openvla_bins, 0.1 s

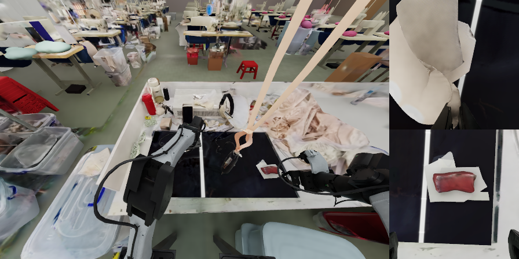R 415 188 444, -1 20 98, 100 -8 3, 98. L -25 101 665, -7 37 93, 98 -17 14, 8. Camera 629, 1 -63 -78

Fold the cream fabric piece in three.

128 128 128 128 128 128 255 128 128 128 128 128 128 0
